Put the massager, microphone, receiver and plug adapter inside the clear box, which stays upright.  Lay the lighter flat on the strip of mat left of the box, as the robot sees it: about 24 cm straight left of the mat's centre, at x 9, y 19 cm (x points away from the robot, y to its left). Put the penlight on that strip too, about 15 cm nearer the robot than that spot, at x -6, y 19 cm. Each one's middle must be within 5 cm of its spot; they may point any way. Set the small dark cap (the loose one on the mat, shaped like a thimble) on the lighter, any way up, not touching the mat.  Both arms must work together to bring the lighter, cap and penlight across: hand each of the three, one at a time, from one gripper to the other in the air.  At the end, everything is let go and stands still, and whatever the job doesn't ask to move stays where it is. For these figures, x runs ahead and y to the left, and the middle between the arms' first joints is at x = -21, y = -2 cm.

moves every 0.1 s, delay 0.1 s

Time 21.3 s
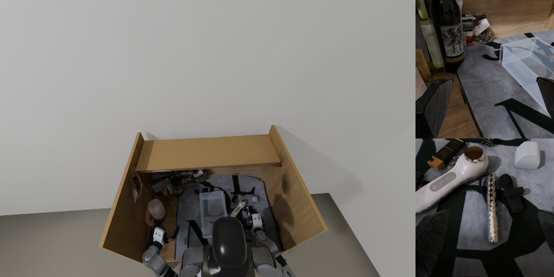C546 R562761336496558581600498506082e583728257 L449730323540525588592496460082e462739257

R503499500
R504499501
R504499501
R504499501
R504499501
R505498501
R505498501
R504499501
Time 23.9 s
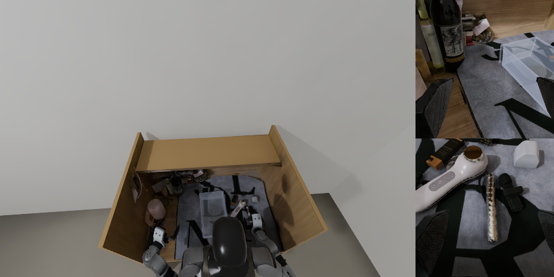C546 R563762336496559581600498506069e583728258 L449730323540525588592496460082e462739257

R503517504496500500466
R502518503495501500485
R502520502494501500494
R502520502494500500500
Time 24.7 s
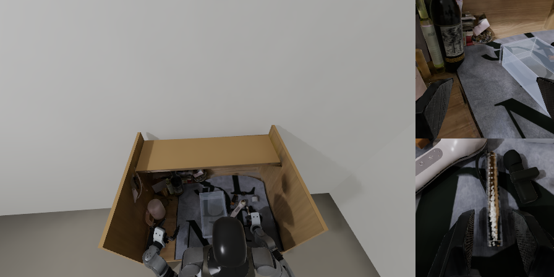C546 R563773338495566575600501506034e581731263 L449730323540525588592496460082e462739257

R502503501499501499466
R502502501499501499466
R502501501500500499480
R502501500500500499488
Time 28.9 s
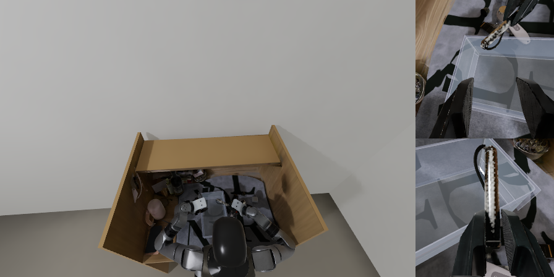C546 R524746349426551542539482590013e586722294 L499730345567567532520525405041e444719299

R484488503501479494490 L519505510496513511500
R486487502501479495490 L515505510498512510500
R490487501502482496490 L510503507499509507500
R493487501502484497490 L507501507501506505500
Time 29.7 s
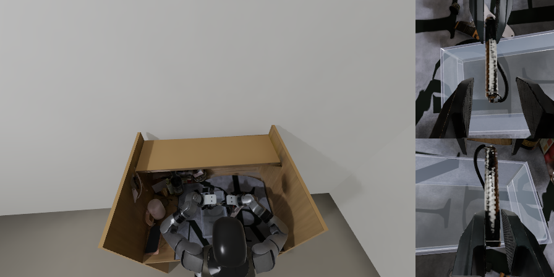C546 R517740347419557512500479598013e582716306 L506734346561578514497520402041e448713310

R500494505 L500492506503499500500
R500494505 L500491506504499499500
R500494505 L500491506504499499500
R500494505 L500491507504499499500
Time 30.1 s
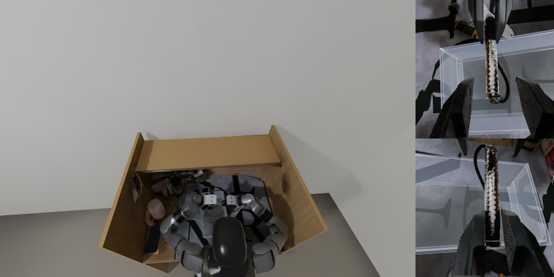C546 R517740347419557513500478598013e582716306 L506735346561578514497520402041e448713310

R500494505 L500491507504499499500
R500494505 L500492506504499499500
R500494505 L500492506504499499500
R500495503 L500492507504499499500
R500496503 L500491507504499499500
R500496503 L500491507504499499500
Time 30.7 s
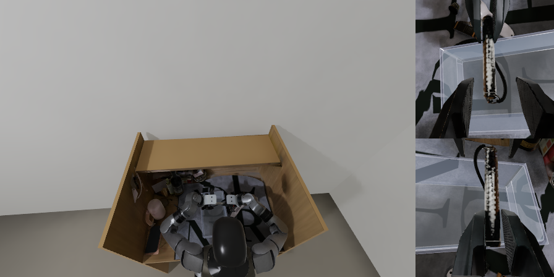C546 R517739348419557513500478597013e582716306 L506735346561578514497520402041e448713310

R500496502 L500491506503499499500
R500496502 L500491506504499499500
R499496502 L500491506504499499500
R499496502 L500491507504499499500
R500496502 L500491507504499499500
R500496502 L500491507504499499500
R500496502 L500491506504498499500
R500496503 L500491507504498499500
R500496503 L500493505503499500500
R500497502 L500494504
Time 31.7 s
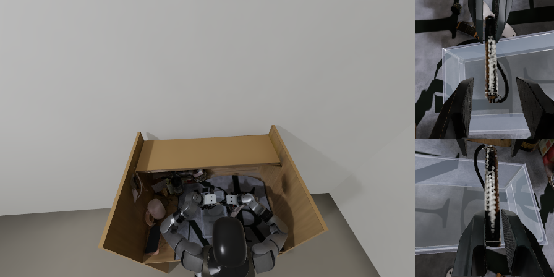C546 R517739348419557513500477597013e582716306 L506734346561578515497521402041e448713310

R500497502 L500494504
R500497502 L500495504
R500498502 L500495504
R500498502 L503500505
R500497502 L506503506
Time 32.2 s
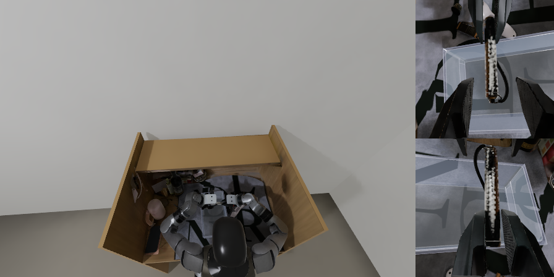C546 R517739348419557513500477597013e582716306 L506734346561578515497521402041e449713310

R500497501 L507505507
R500498501 L506505506502499499500
R500497501 L503502505
R500498502 L502500505
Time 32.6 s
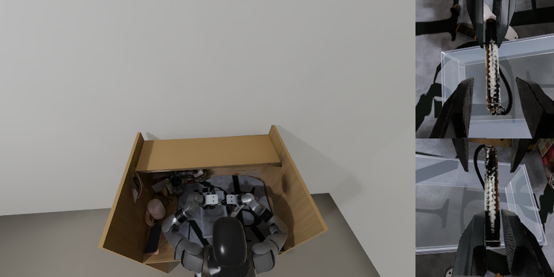C546 R517739348419557513500477597013e582716306 L509737347561578515497521402041e450715311

R500498502 L503500505
R500498502 L504501505
R500498502 L503501505
R500498502 L503501505
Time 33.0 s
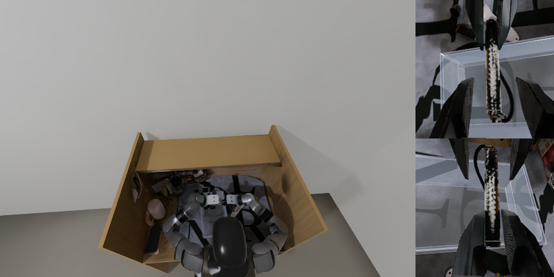C546 R517739348419557513500477597013e582716306 L510738348561578515497521402041e451716311

R500498501 L503501505
R500498501 L502499504502499499460
R500498501 L500497504502499499460
R500498502 L500496504502499500474
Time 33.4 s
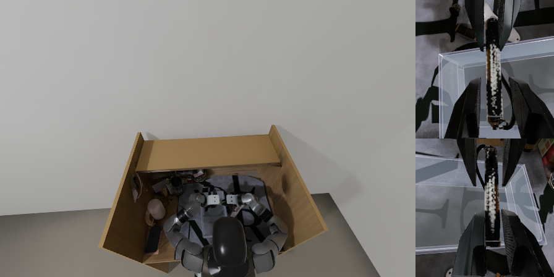C546 R517739348419557513499477597013e582716306 L511739348561577516498522402013e451716311

R500498503 L500496502501500500487
R500498502 L500496502501500500488
R500498502 L501496502501500500488
R500498502 L500496502
R500498502 L500496502
R500498502 L501496502
R500498502 L501496502
R500498502 L500496502
R500498502 L501496502
R500499502 L501496502
L500496502
L500497501
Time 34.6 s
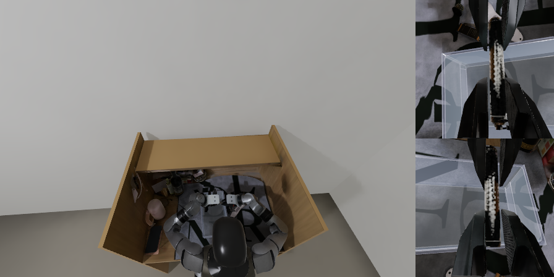C546 R517738348419557513500477597013e582716306 L510739349561577517499523403013e452716311

L501497501
L501497501
L501497501
L501497501
L501497501
L501497500
L501497500
L501497500
L500497500
L501497500
L501497500
L501497500
L501497500
L501497500
L500498500
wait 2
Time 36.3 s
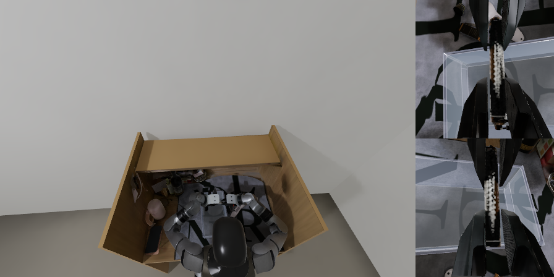C546 R517738349419557514500477597013e582716306 L510739349561577517499523403013e452716312

R500501499499500500524
R500500499500500500524
R500501498499499500518
R500501496 L501498502
R500501496 L500499502
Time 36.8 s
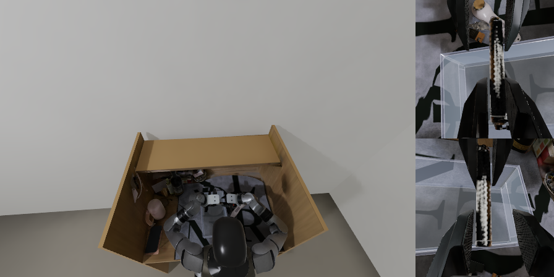C546 R517738350419556515502476597036e582716306 L511739348561578516498522402013e452716312

R499501496
R499501496
R505501496499503501500 L492505500500494499490
R512502496499509503500 L484511499499488498490
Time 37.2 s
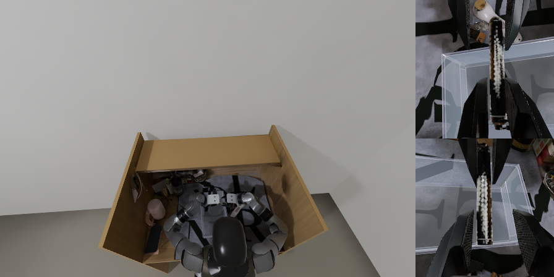C546 R518738350419556517503475597036e583716305 L510739349561577517499522403013e450717309

R515506496498514505500 L472516492499482496490
R515508498499517506500 L466515488500479495490
R514512499499518507500 L465510482501479494490
R514514499500518507500 L467504482503481494490
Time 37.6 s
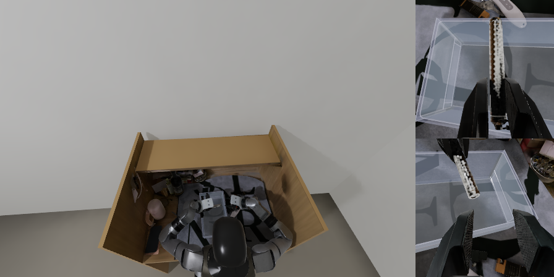C546 R525743351423551537530477593036e587719296 L497747343560574530527517405013e445723295

R516517498499518507512 L468502478503482494490
R518516498499518507512 L469501478503483495490
R522515497499519506507 L469499477504484495490
R525514497498519506500 L469498476504484495490
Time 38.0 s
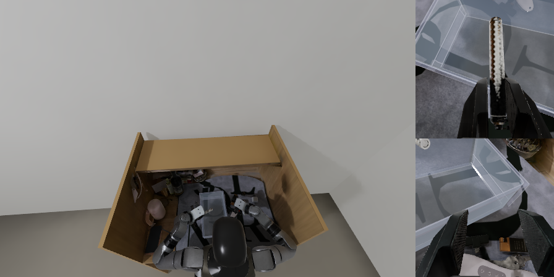C546 R534750351432547556555481582047e589723287 L485749334556570544549514414013e444727274

R528510496498518505500 L465501474503482495490
R532509496497519504500 L462504472502481495490
R534506495496519503500 L463517471500480497490
R536505494495519502500 L465528470498480498490
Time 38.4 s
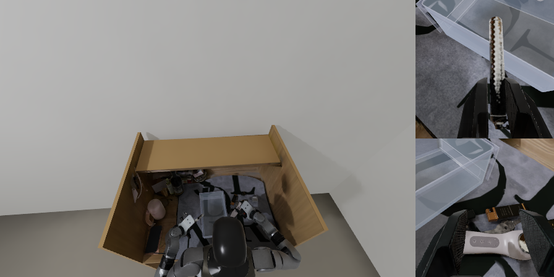C546 R545753351446547570573485567048e590723279 L474752325550566556568510427013e449727256

R536507493494518502500 L472540472494483499490
R536511492492518502500 L478547474492485499490
R534515492492518502500 L487544478491490499490
R533518492492518502500 L492539480491492498490
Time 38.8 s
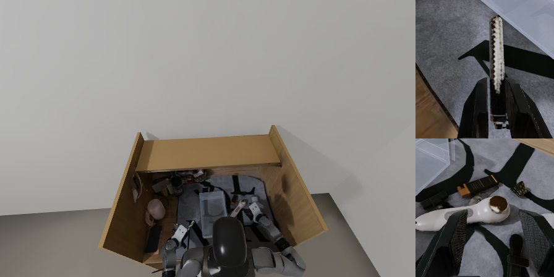C546 R559755350464551578587489548048e591722272 L464766318539569561582504443013e457727245

R528519492492516502500 L496527484493496498490
R523518491492513502500 L499520487494497498490
R516515491493509502500 L501512490496499499490
R511514491494506502500 L502510491496499499490
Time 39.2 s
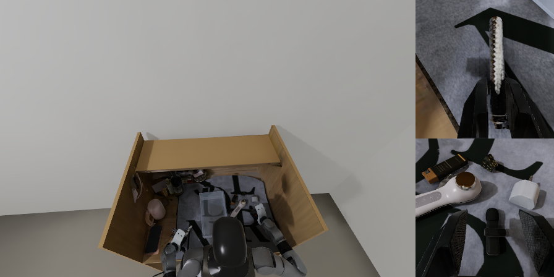C546 R569760349478556580595492531048e590722269 L462772315537572560585501447013e459727244

R504510493495503502500 L503506492497500499523
R499508493496500501500 L503505493497500499523
R496506493497499501500 L504504493498500499518
R495505494498498501500 L503504493
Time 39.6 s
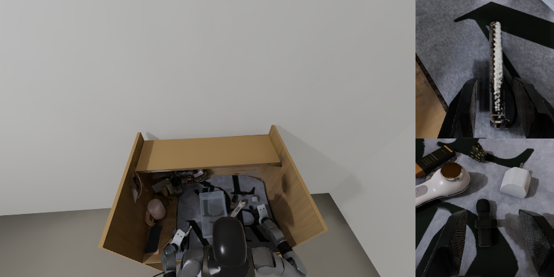C546 R571761348482557580596493527048e590722269 L462773315536572560585501448035e459728244

R495505494498498502500 L503504493
R495505493498498502500 L503504493
R495505494498498502500 L504504493
R495504494498498501500 L504489493501501501500
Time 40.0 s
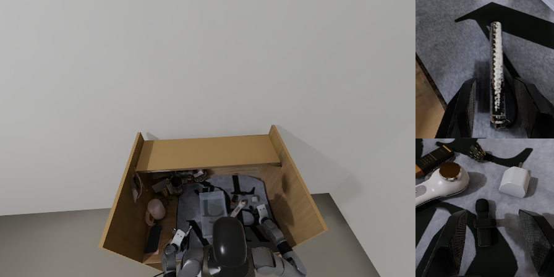C546 R571762348482557580596493527048e590722269 L462773315536571560585501448035e460727243

R495504494498498501500 L504475493504501503500
R495504494498498501500 L503467494507501505500
R495504494498497501500 L504467496507501504500
R495504494498497501500 L504480496504500502500
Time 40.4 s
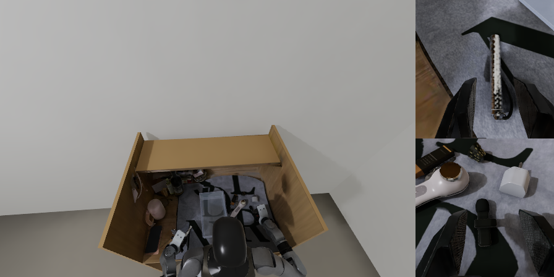C546 R571762348482557580596493527048e590722269 L461764314532569565585510448035e461725240

R495504494498498501500 L505491496
R496504494498498501500 L504500495
R495504494498498501500 L504502494
R495504494498498501500 L504503494
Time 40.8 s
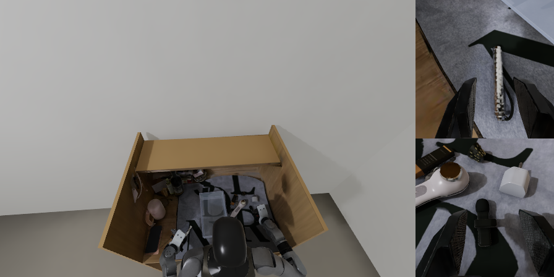C546 R571761348482557580596493527048e590722269 L462761315531567568585513448035e462723239

R495505494497497501500 L504503494
R495505494497497501500 L504503494
R495505494497498501500 L504503494498501498500
R495505493498498501500 L504503494
R495504493498498502500 L504503494
R494504494498497502500 L503503493497500499500
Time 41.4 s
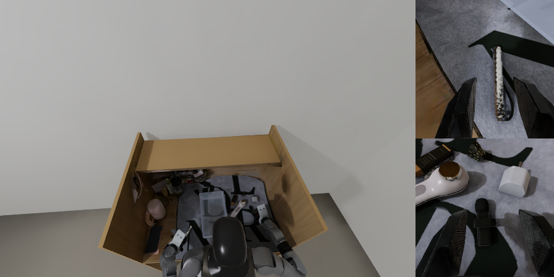C546 R571762348482558580596493527048e590722269 L462761315531567567584513448035e462723239

R494504494498497502500 L504503493497500499500
R495504494498498501500 L504502495
R495504494 L503502496
R495504494498498501500 L503502496
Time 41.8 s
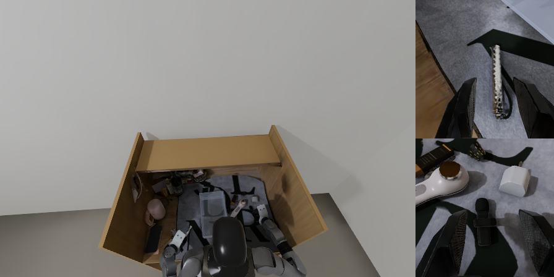C546 R571762348482558580596493527048e590722269 L462761314531567567584513448035e462723239

R494504494498497502500 L503502496
R494504494498497502500 L503502496
R495504494498498501500 L503502496
R495504494 L503502496
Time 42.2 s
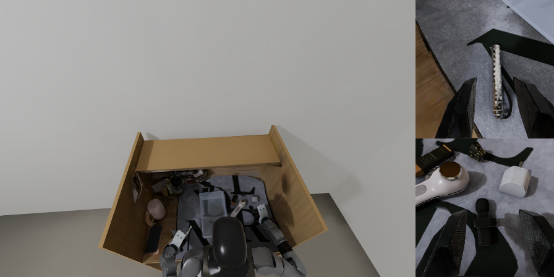C546 R571762348482558580596493527048e590722269 L462761314531568567584512448035e462723239

R495504494498498501500 L503502497
R495505494498497502500 L502501498
R495505494498497502500 L502501498
R495505494498498501500 L502501497
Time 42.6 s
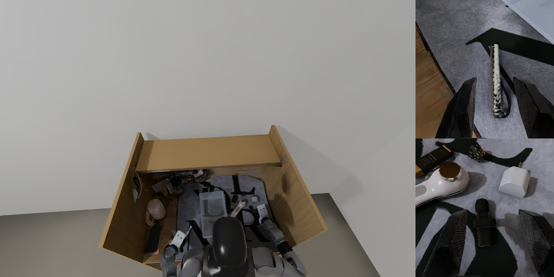C546 R572762348482557580596493527048e590722269 L462761314532568567585512448035e462723239

R495504494498498501500 L502501498
R494504494498498501500 L502501498
R494505493498498501500 L502501498
R494505494498498501500 L502501498
R494505493497497501500 L502501498
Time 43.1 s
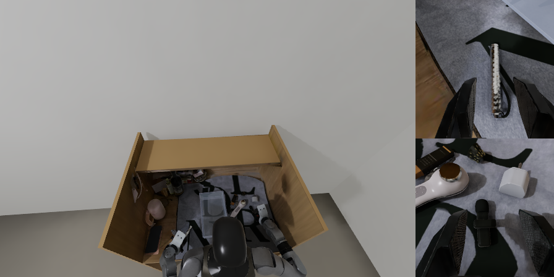C546 R571761348482557580596493526048e590722269 L462761314532568566584512448035e462723238

R495505493497497502500 L502501498
R495505493497497501500 L501500499
R495504494498498501500 L501500499
R495504494498498501500
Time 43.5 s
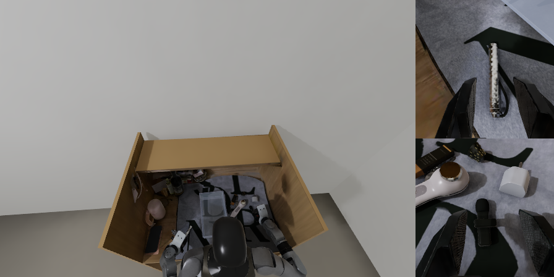C546 R571762348482557580596493527048e590723269 L462761313532568566584511448035e462723238

R495504494498498501500
R495505494498498501500
R495505494498498502500
R493515495495497502500
R492526497492497503500
R491532496490497503500
R493533494490498502500
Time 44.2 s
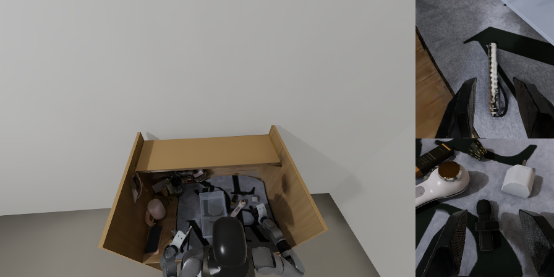C546 R570766350480560578596497527048e589724271 L462761313532568566584511448035e462722238

R494526492491498501500
R494520492493498501500
R494514492495497501500
R494511492496497501500
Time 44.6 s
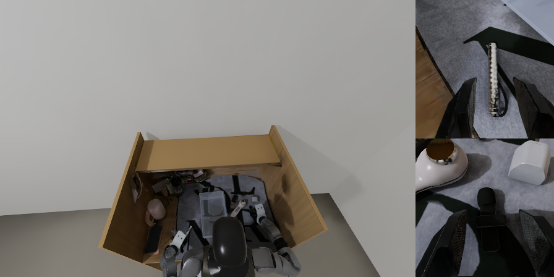C546 R570772350480564574597499526048e588726274 L462761313532568566584511448035e462722238

R494508493497497501460
R494506493498497501460
R494505493498497501466
R494505493498497501473
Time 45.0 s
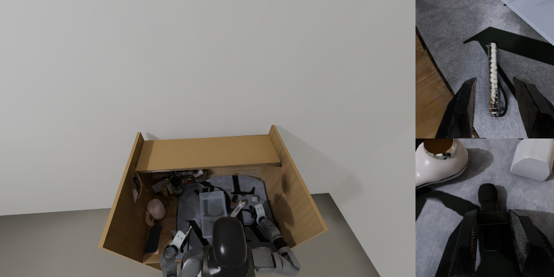C546 R570772350480565574596499526027e588727274 L462761313532568566584511448035e462722238

R494505493498497501473
R494505493498497501473
R494493493501497500490
R494481493505497499490
R495475495507498499490
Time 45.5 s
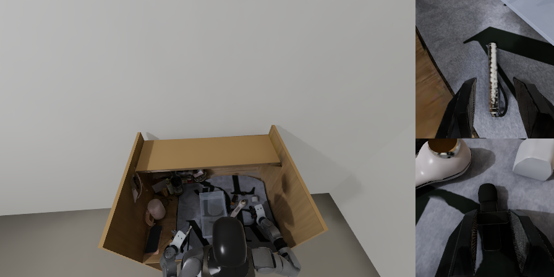C546 R569770348480564574596498528027e588726273 L462761313532568566584511448035e462722238

R496474498507499500490
R496483499505499501490
R496492499
R497498498
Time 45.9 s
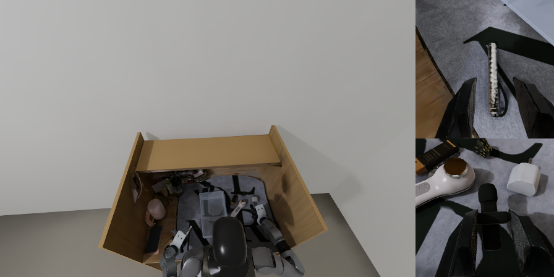C546 R569763349480558579596494528027e589724270 L462761313532568566584511448035e462722238

R497500497
R497500497
R497501497
R497502496
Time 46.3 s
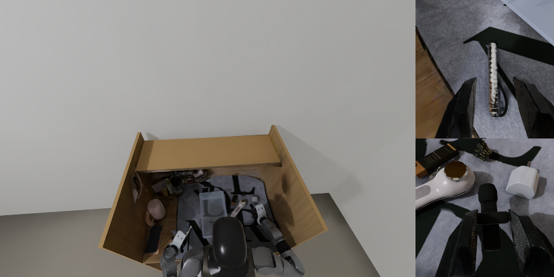C546 R569763349480558579596495528027e589724270 L462761313532568566584511448035e462722238

R497502496
R497502496
R497502497
R497502497
R497501497
R497501497
R497501497
R498501497
R498501497
R498501498
hold
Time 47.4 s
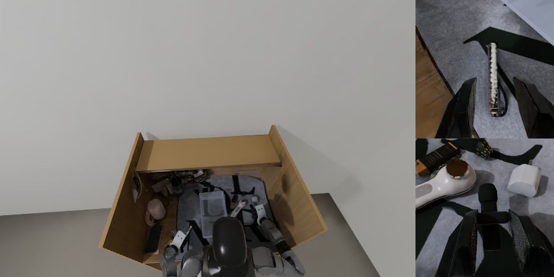C546 R568763348479558579596495529027e589724271 L462761313532568566584511448035e462722238

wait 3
R486493499499497500490
R473485498499495500490
R463483498498494501490
R460485497498494501490
R461488497498494501490
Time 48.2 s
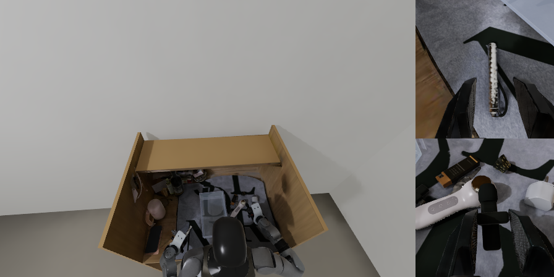C546 R558757349475558578594496534027e589724274 L462761313532568566584511448035e462722238

R460489496498493501490
R460489497498493500490
R462489496498493500490
R461491495497493500490
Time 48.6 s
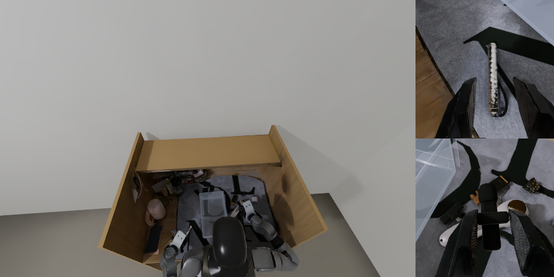C546 R544751350468557575591497541027e586727281 L462761313532568566584511448035e462722238

R461491495498493500490
R461491495498492500490
R461496494497492499490
R459499494497492499490
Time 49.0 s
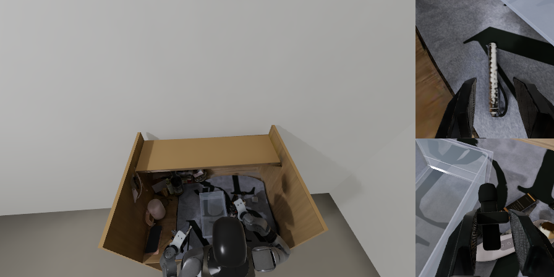C546 R531747349461557573588498548027e580731290 L462761313532568566584511448035e462722238

R460503493497493498490
R462509493497494497490
R460514493497493497490
R462516494497494497490
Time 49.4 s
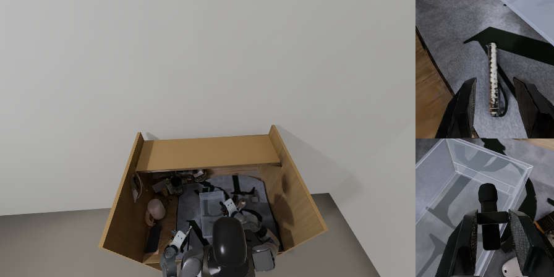C546 R514749347455560566583500556027e571734297 L462761313532568566584511448035e462722238

R466521496498495497490
R467524495498495497490
R469525496499495497490
R471526496499495497490
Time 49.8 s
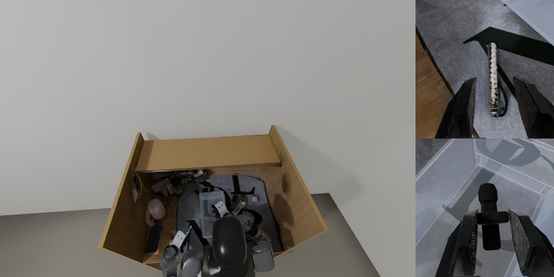C546 R504757346454564562580500560027e564736299 L462761313532568566584511448035e462722238

R478526496499496498490
R482523496500496498490
R484518497501496499490
R486514497500496499490
